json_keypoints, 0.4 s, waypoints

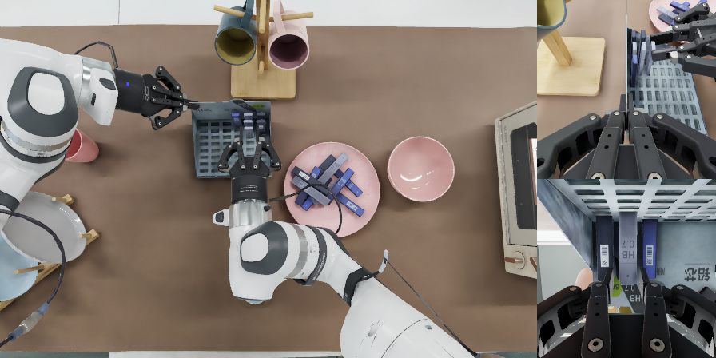R 632 38 97, 97 2 -25, -2 100 0, 32. L 683 157 132, 1 -77 -63, -100 -1 0, 3. Camera 439 -1 854, 12 0 -99, -1 -100 0
{"right": {"points": [515.5, 36.4, 127.6, 632.0, 12.6, 97.4, 631.1, 64.4, 97.4]}, "left": {"points": [681.8, 250.1, 207.9, 671.3, 157.2, 131.8, 694.5, 157.5, 131.8]}}

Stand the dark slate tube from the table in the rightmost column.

{"right": {"points": [476.3, 38.1, 218.8, 572.9, 13.4, 147.4, 572.8, 64.7, 147.8]}, "left": {"points": [682.2, 252.3, 204.0, 672.0, 160.2, 127.0, 692.1, 160.4, 126.8]}}
